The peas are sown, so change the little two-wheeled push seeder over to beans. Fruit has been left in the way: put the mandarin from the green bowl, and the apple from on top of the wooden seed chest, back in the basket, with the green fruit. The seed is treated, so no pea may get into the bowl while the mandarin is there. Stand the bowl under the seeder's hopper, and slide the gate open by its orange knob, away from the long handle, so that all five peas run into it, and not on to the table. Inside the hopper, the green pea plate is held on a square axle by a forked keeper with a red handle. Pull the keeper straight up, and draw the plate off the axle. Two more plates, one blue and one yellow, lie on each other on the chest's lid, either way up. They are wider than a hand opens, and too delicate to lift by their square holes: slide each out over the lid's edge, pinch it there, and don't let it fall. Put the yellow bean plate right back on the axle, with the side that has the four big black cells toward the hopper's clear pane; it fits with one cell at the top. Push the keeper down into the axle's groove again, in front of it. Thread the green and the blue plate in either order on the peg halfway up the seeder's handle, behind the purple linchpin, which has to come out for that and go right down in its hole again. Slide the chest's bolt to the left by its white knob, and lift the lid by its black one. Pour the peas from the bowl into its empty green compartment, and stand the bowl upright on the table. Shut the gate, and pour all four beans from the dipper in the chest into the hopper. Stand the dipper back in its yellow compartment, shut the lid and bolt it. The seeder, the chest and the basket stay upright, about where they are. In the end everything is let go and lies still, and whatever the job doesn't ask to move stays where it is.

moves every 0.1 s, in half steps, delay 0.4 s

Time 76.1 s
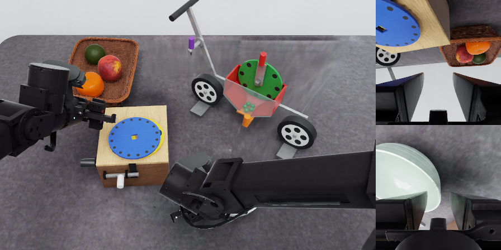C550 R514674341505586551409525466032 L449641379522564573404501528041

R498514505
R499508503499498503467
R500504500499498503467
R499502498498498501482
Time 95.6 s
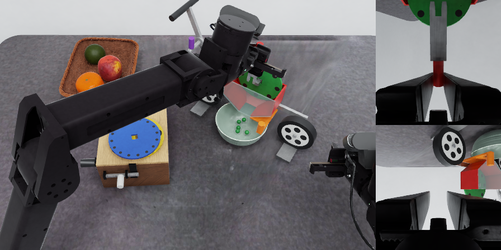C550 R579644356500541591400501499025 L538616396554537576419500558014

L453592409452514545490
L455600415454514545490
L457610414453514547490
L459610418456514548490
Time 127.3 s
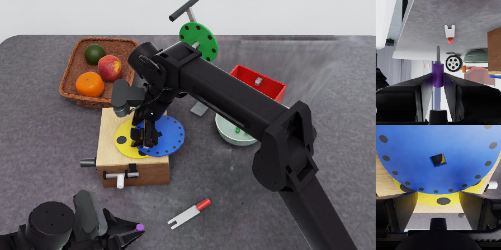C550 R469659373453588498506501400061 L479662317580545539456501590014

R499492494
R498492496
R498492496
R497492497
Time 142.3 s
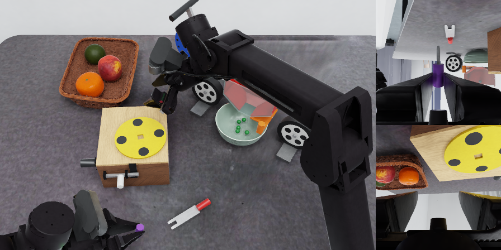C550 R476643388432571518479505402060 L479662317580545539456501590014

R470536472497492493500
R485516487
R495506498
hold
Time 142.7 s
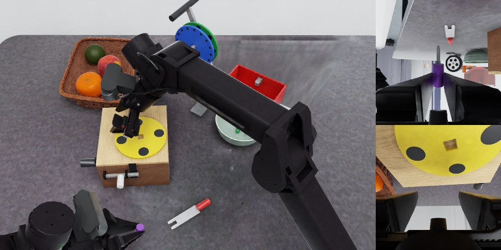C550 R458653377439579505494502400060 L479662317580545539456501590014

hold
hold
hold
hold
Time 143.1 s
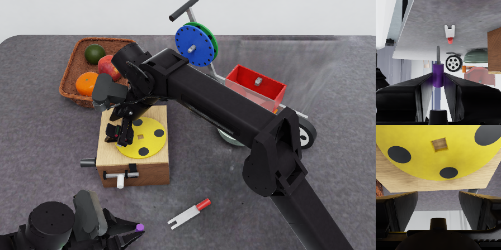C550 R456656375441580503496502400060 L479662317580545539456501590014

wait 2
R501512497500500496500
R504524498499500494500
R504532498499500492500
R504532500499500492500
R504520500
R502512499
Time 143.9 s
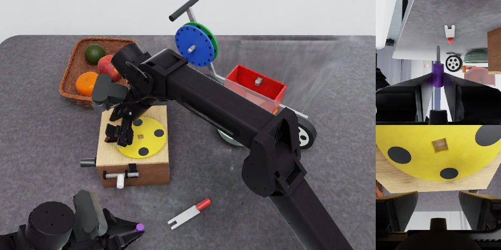C550 R456657374442581503496502400060 L479662317580545539456501590014

R511512500501500493500
R520512500500500489500
R532512499500500485500
R543512498499500483500
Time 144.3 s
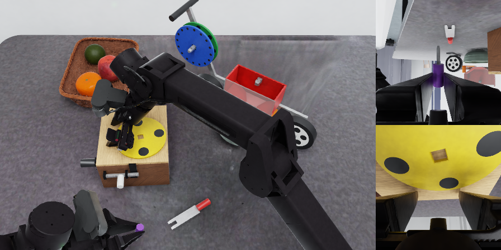C550 R456660374444583503497501400060 L479662317580545539456501590014

R549514498499500483500
R555512500500502485500
R555512502499502483500
R555514502498504481500
R553516501498504481500
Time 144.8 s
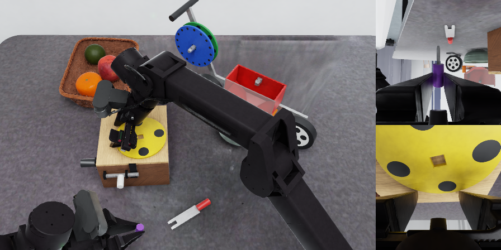C550 R459660374447585502498502400060 L479662317580545539456501590014

R553516501498504481500
R539514500498502486500
R529514500499502487500
R522514501498502490500
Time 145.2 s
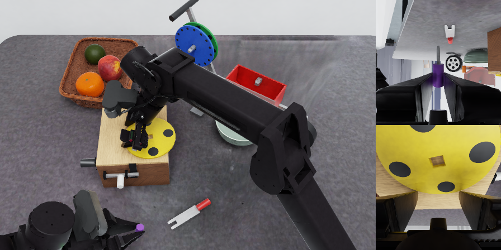C550 R465660373451587503499502400060 L479662317580545539456501590014

R521514502498504490500
R518502501498504495500
R513488501497504499500
R509478500499502503500
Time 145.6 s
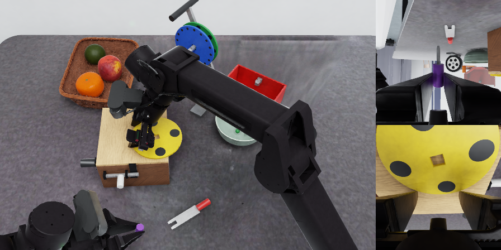C550 R469660373454589503499502400061 L479662317580545539456501590014

R502468499500502509500
R497472499500500509500
R491478500501500508500
R490488498
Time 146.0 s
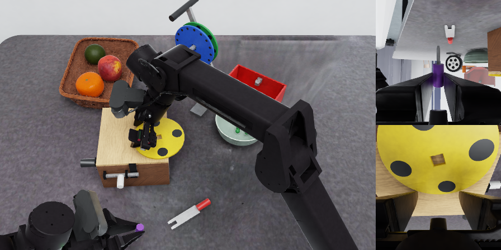C550 R470660374456590502498502400061 L479662317580545539456501590014

R492488497
R493488499
R491486500
R493490499
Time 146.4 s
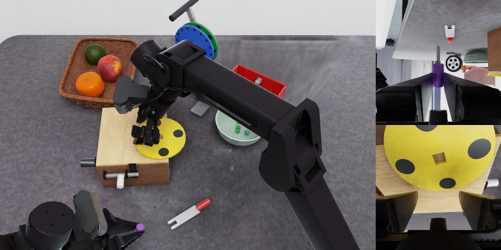C550 R472657374455589503497502400061 L479662317580545539456501590014

R495494498
R497496499
hold
hold
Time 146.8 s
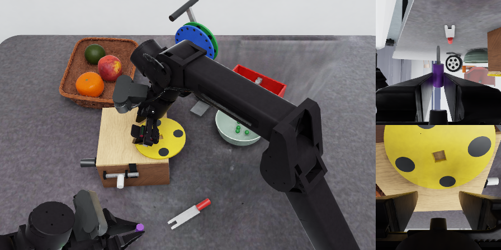C550 R471657374454589503497502400061 L479662317580545539456501590014

R501492497493510514467
R503486497488520527467
R503468501485534544480
R505454506482544552500
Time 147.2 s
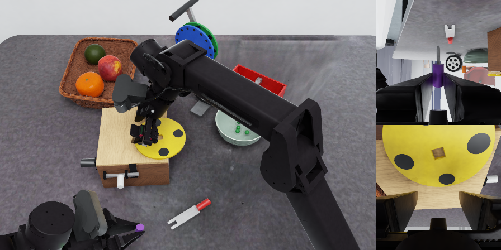C550 R471656374453588503497502400061 L479662317580545539456501590014

R511434504477552561500
R514420502472556565500
R521414502470558566500
R526412504468558567500
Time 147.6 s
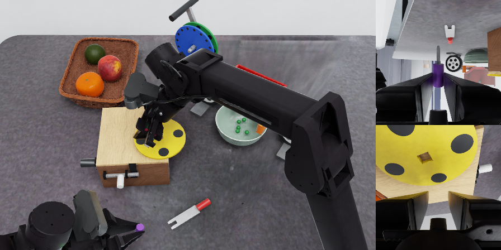C550 R473654371438579504483491402028 L479662317580545539456501590014

R534422502464556566500
R540428502462554567500
R547450501461548564500
R548468505462542561500
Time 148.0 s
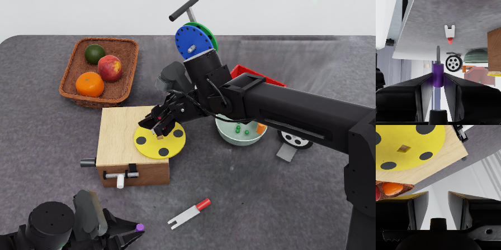C550 R478641369417552518459463417028 L479662317580545539456501590014

R547498503461532555500
R549516502461528550500
R546542499461520546500
R545560502461516541500
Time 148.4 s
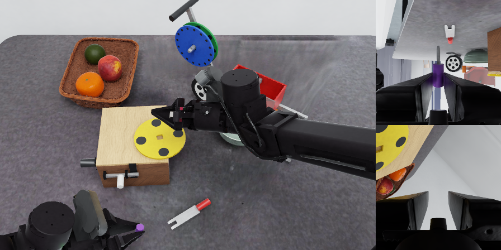C550 R485632366410524536459428445028 L479662317580545539456501590014

R539566500466508533500
R532560499473504527500
R523554498477502523500
R521552497480502518500
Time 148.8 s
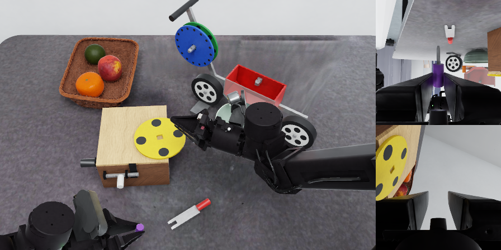C550 R494640365411510545476407473028 L479662317580545539456501590014

R517540499486500513500
R515532500489500509500
R510516502496502506500
R505504502
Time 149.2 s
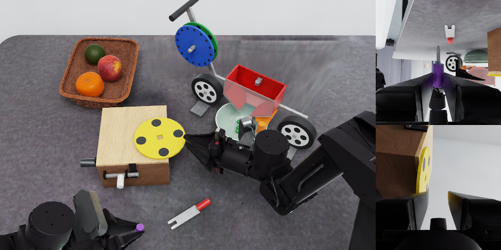C550 R499655364411506546491401494028 L479662317580545539456501590014

R503496503
R503498503
R503500503
R503500503
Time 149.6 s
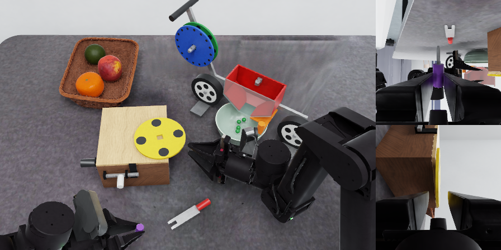C550 R501660364411504544496400501028 L479662317580545539456501590014

hold
hold
hold
hold
hold
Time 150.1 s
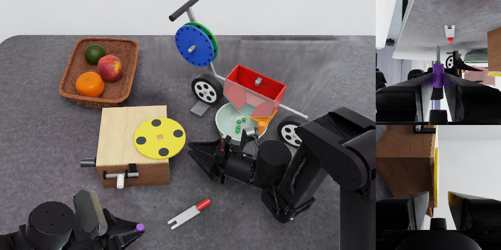C550 R501660364411504545496400501028 L479662317580545539456501590014

R489502505500504500500
R479502507500508500500
R483502506
R488502508
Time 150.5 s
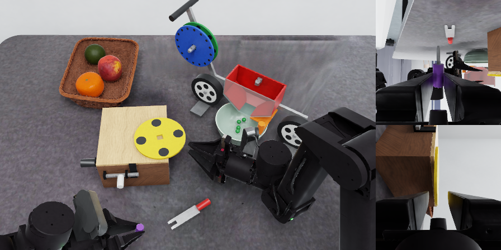C550 R501660364411504545496400500028 L479662317580545539456501590014

R487504510
R484504509
R489506505
R491506504
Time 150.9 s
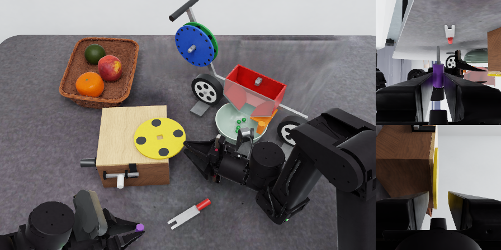C550 R498660365412503548496400500028 L479662317580545539456501590014

R488506508
R486504508
R489504505
R496506502497500499471
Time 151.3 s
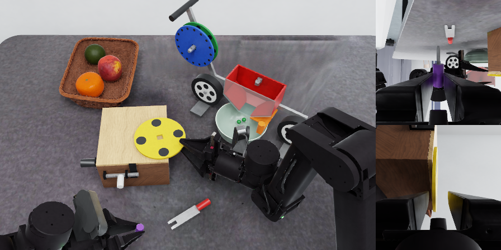C550 R496660366413503549496400499028 L479662317580545539456501590014

R498506501497500499471
R500506500497500499486
hold
hold
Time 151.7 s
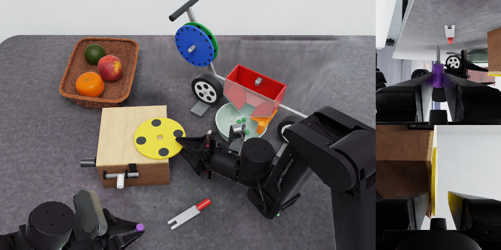C550 R494660367413503549496400499021 L479662317580545539456501590014

hold
hold
hold
hold
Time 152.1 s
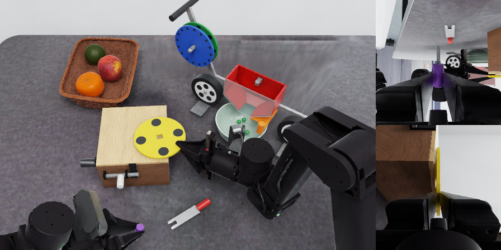C550 R494660367413504549496400500005 L479662317580545539456501590014

hold
R501478502
R501456502501500497496
R518444512515496485496
R537448523526492469496
R556444536539488454496
R561440538547484444496
R564438541552484440496
R566438541552486440496
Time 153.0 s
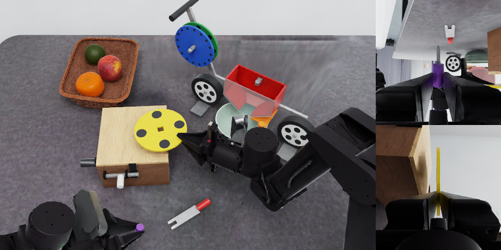C550 R496652369412506548491401496005 L479662317580545539456501590014

R567440542550484440496
R568436544549484439496
R573440542546482436496
R578442542543480435496
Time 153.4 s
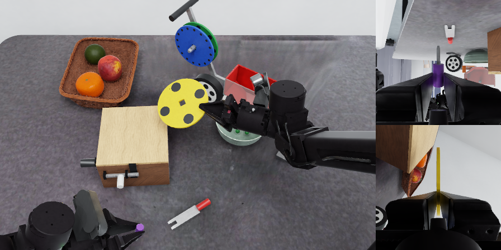C550 R509638379414521547461414467005 L479662317580545539456501590014

R583456538535476432496
R587470533529474428496
R587486523519470430496
R586496516512468433496
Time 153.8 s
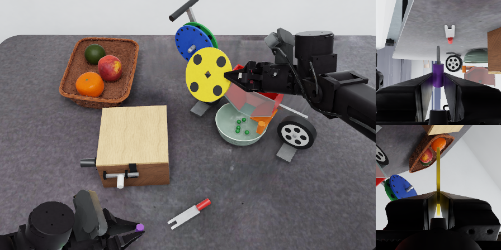C550 R522624389421538549438449440005 L479662317580545539456501590014

R568520505498472452496
R549540496491476469496
R524552496486484489496
R507554497486492502496
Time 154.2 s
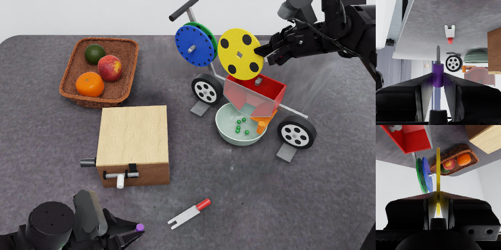C550 R539617398436560547435489425005 L479662317580545539456501590014

R500552500487496510496
R497550503489496514496
R495540504490496513496
R495530504494498511496
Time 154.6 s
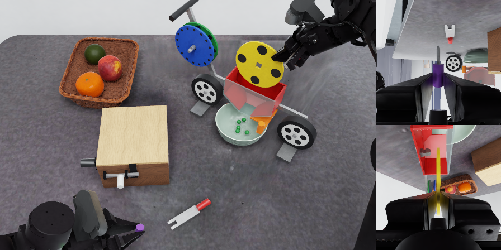C550 R548625400444574536442496418005 L479662317580545539456501590014

R496512506498498510496
R500498509499498507496
R498492505501498506496
R495492498501498506496
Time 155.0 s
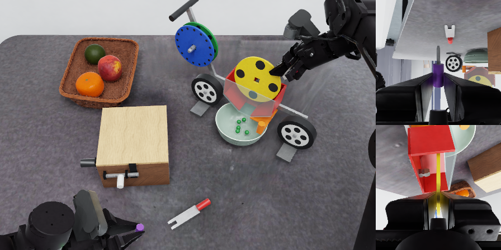C550 R549635400440574530443487419005 L479662317580545539456501590014

R491492495500498504496
R492490497
R494490496
R494490496
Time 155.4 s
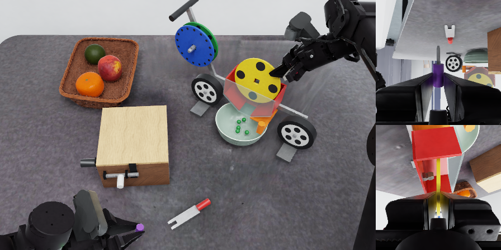C550 R550637402439574530443486419005 L479662317580545539456501590014

R494492496
R497494497
R497496499
hold
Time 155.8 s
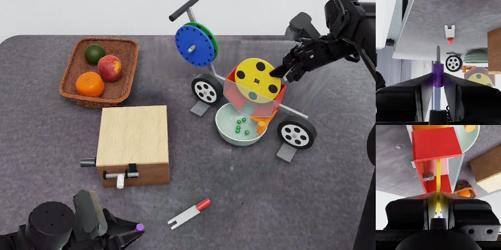C550 R550637402439573530443486419005 L479662317580545539456501590014

hold
hold
R501512502
R502524505499500503496
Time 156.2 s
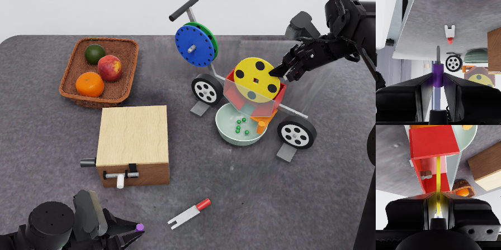C550 R549636402438573529444485419005 L479662317580545539456501590014

R504528509
R505526511
R508522512
R509514511
R510510513
R510506513
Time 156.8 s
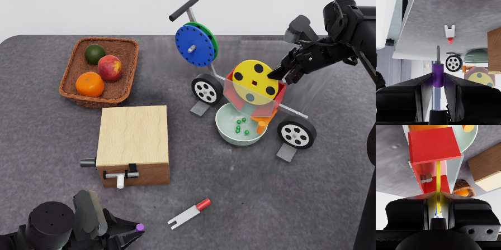C550 R549639402437572529444484418005 L479662317580545539456501590014

R510506513
R512504517
R508504514
R508502514
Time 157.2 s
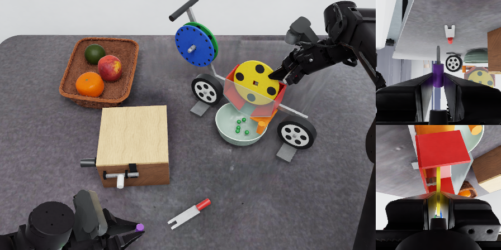C550 R550641404437572529444484419005 L479662317580545539456501590014

R511502515
R511500515
R506500508507498497496
R502502505512498492496
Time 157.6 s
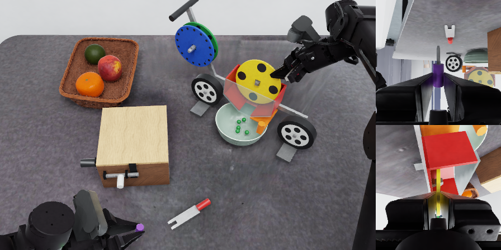C550 R552641406437572528444483419005 L479662317580545539456501590014

R502502505516500491496
R504502505518500487496
R503502503518502486496
R502500504518502486496
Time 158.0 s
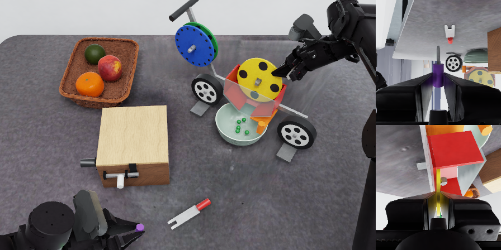C550 R553641407437572529445485418005 L479662317580545539456501590014

R502502505513502490496
R505502506506500495496
R505502506
R505502506
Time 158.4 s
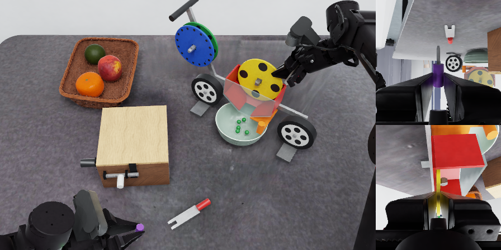C550 R553641406442573536444496417005 L479662317580545539456501590014

R505502506
R505502506
R504502505
R503502503
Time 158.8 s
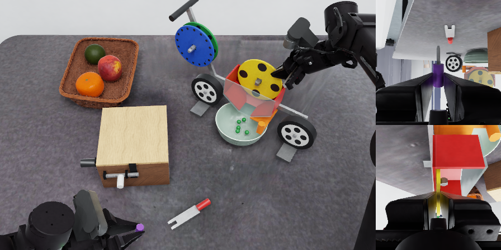C550 R552641406443573538444500417005 L479662317580545539456501590014

R502502504
R502502504
R502500504
R502500504
R502500504
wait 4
R502500504502502499515
R503500503502502499515
R502502499500500500511
R496506486493500503500
R495506485493500503500
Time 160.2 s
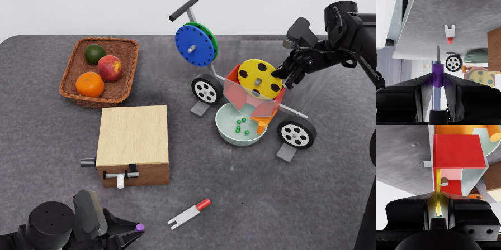C550 R553641407444573538444501417006 L479662317580545539456501590014

R495504489
R497498493
R505486491 L508488523502494499490
R511480486 L515476544505488498490
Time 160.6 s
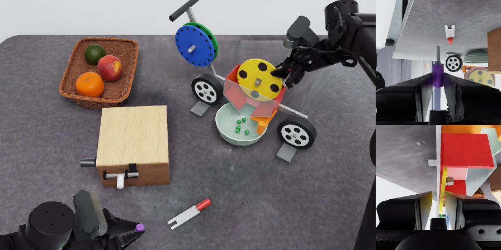C550 R553641408445573540444504417018 L479662317580545539456501590014

R515474485 L526452583510478493490
R515472485 L531438609512472492490
R519470483 L534430625513470490490
R524466480 L535432627513472490490
